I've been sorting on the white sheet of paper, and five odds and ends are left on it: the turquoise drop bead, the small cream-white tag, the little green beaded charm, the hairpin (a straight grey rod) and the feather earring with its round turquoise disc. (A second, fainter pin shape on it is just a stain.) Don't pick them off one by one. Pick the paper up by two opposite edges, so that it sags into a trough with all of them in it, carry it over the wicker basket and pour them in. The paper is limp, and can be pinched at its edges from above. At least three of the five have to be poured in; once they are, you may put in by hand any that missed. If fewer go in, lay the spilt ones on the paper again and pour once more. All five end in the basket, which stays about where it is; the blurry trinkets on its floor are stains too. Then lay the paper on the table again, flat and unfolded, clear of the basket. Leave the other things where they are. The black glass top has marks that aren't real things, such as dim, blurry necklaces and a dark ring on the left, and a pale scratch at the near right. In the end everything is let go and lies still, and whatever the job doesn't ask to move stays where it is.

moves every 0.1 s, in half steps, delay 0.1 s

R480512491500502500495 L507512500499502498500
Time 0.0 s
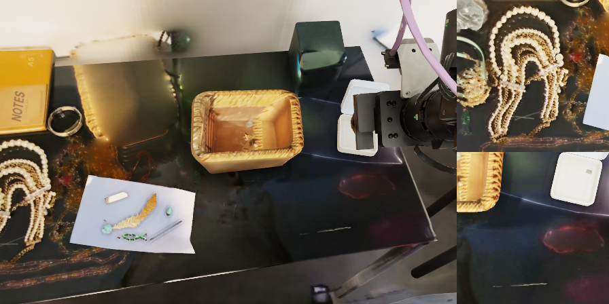C563 R564633333495588547599500511090 L416631315494588547599500514090

R459524483499504503495 L513526499501504497500
R439536475500506504489 L521538499500506496487
R433536469503510505491 L527538497502508496487
R435534472504516507495 L532530501507510496493
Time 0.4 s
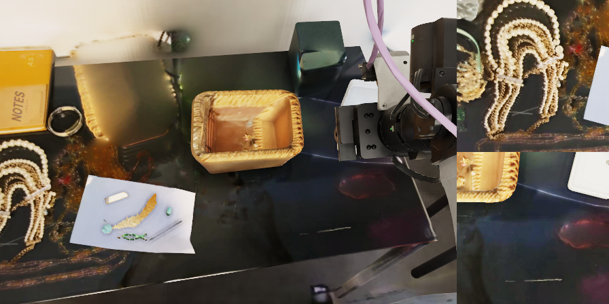C563 R556638330493589545599501513079 L417637315495590544599499514081

R460520485505516504500 L525516503507508496500
R462520488505518504491 L525518503507508496491
R455526486505518504491 L528522506507510496491
R440536476503518505495 L534534502506512494495
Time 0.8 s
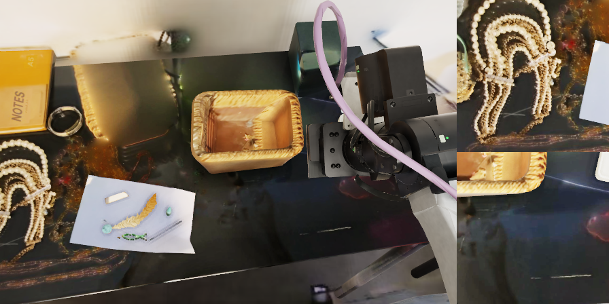C563 R547643326493589545599503511071 L420642314497589545599498510072

R461522482504516507500 L527520502506508494500
R464522487506520506491 L527518505506508494491
R458524486506520506491 L529522505507508493491
R440534476506518506495 L534534502505512492495
